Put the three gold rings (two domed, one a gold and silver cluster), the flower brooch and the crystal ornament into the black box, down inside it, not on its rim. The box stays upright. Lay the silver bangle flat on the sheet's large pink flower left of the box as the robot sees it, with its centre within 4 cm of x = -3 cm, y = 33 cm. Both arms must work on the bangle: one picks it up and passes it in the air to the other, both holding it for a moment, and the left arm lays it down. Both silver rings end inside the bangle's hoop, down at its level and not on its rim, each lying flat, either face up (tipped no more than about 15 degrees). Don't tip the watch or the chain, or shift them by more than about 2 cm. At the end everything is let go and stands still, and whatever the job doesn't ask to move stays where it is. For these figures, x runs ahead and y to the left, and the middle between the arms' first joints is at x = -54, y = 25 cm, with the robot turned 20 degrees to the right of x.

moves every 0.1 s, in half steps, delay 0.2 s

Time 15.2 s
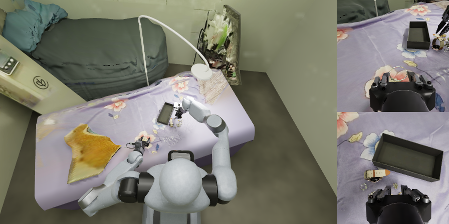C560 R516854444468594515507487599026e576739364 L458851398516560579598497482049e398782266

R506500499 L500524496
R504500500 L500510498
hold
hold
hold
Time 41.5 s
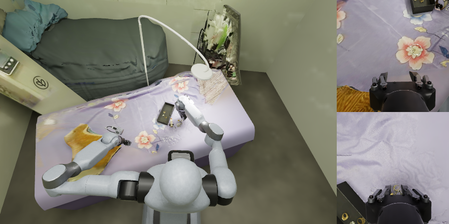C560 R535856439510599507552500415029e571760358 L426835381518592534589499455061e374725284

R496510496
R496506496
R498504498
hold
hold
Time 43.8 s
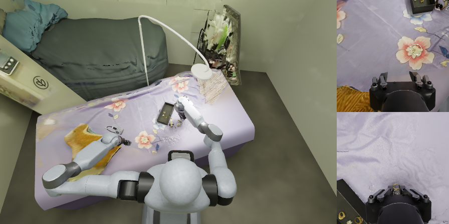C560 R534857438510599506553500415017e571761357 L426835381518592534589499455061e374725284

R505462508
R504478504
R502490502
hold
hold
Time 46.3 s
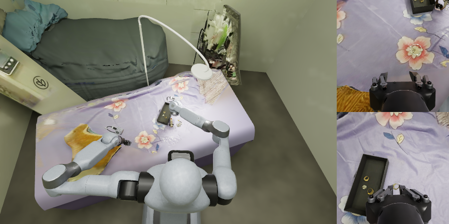C560 R518840449507590544599497490017e581752360 L426835381518592534589499455061e374725284

R465504516515454488500
R461506514513452489500
R463510516513452487500e489464511
R468514522515454486500e483464512
R470516523515452486500
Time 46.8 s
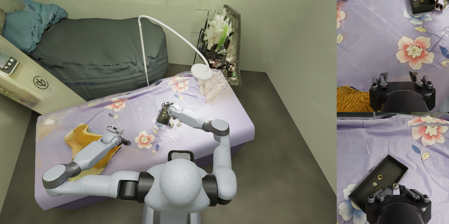C560 R508841454493583555594486532017e580748361 L426835381518592534589499455061e374725284

R474528523513454489500
R473532527515456488500
R473550529513462489500
R473564533511468489500
R489560527507480491500
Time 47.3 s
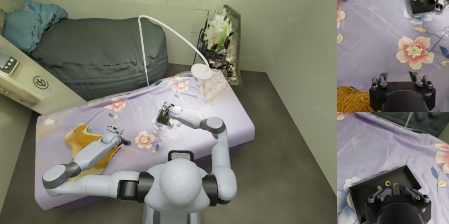C560 R497847461474576560568471567017e574745362 L426835381518592534589499455061e374725284

R500546520504490496500
R503522514
R502512500
hold
hold
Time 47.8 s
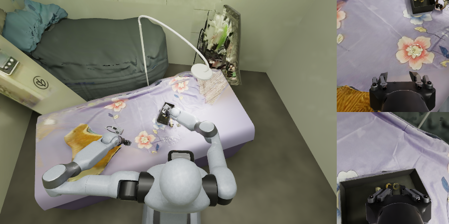C560 R495856465471575560560466572017e566753361 L426835381518592534589499455061e374725284

hold
R500502500500500498514
R500500500500500498511
R501486492498500500507
R504470485
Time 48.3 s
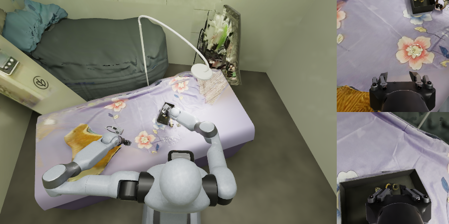C560 R495856465471575560560465572023e567753361 L426835381518592534589499455061e374725284

R512442477498502500500
R514426466496504500500
R525422449492508501500
R539426435488512501500
R556450426482520500500
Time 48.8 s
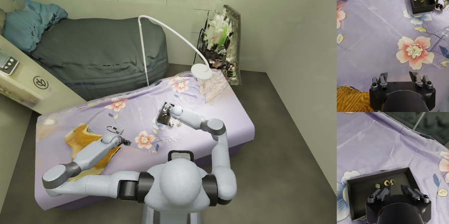C560 R501843458475578558563468570027e580745361 L426835381518592534589499455061e374725284

R566470423478526498500
R567506428476530499500e528444501
R574526444475530495500e511448505
R561556467483520494500
R547572489494508497500
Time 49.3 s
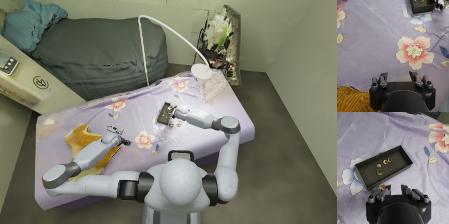C560 R516839442487588547578480559027e593737360 L426835381518592534589499455061e374725284

R528570497
R516556500496504498500e473500509
R505526506e475488511
R503504508
R503498506
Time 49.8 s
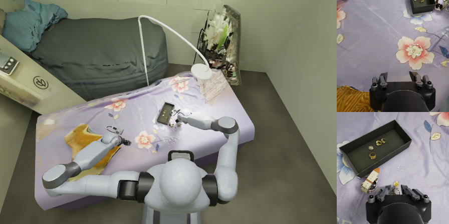C560 R525854438492591541582482554027e592738360 L426835381518592534589499455061e374725284

hold
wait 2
R501508506
R499516508
R499522506
R500524502e481492506
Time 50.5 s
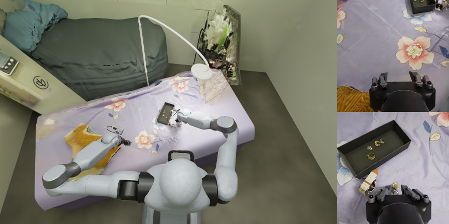C560 R525855440493590542582481554027e589737361 L426835381518592534589499455061e374725284

R502518502e481486508
R504512504
R502508504
R498508502
R498506500
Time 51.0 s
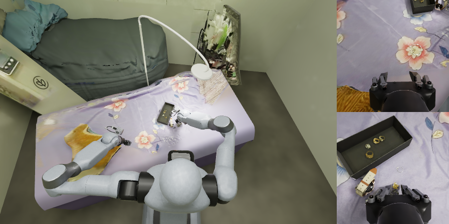C560 R525858441493591542582481554027e586737362 L426835381518592534589499455061e374725284

R498504498e494490503
Re494490503
hold
R500502500502500502495
R498504498502500502495
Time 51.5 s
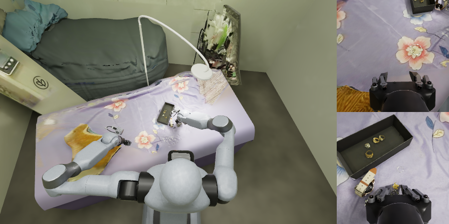C560 R525859441493591542582481554027e585736363 L426835381518592534589499455061e374725284

R502506496500500500495
R502506498498500498495
R502504498500500498495
R500502498500500500495
R500502496500500500495
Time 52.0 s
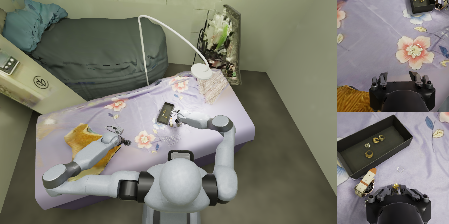C560 R525860441493590543582481554020e585736363 L426835381518592534589499455061e374725284

R502502498500500500495
R502502498498500500495
R502502498498500500508
R502494498
R502486496
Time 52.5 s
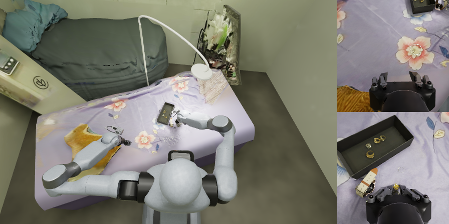C560 R525860441493590542582481554019e585736363 L426835381518592534589499455061e374725284

R499470494
R497460492e508460503
R493458493e504456504
R498462496
R497482494
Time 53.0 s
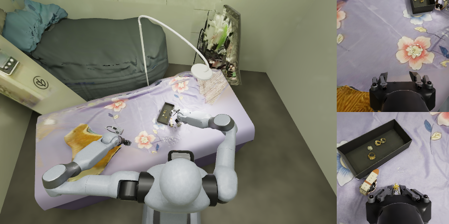C560 R524854439493591542582482554019e586732363 L426835381518592534589499455061e374725284

R502496498
hold
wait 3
R496482502502496502500
R493464507506494501500
R470454535517484504500
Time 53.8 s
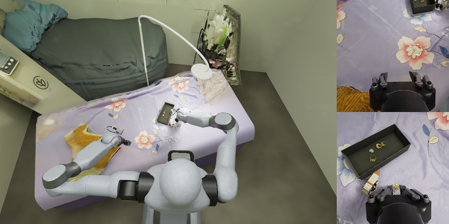C560 R524850439493590542582481555019e586728363 L426835381518592534589499455061e374725284

R448458556523474508500
R433478572527470507500
R427492584529470507500
R428522582527470507500
R437542583527472505500
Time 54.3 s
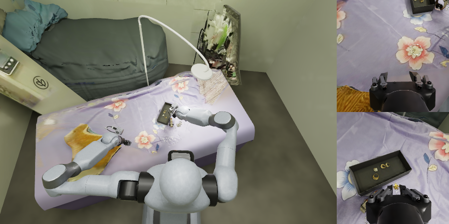C560 R512841452478581555571474566019e584727363 L426835381518592534589499455061e374725284

R459560569516484502500e443602492
R472564555508494501500e440606484
R486552540
R489536527
R498514518
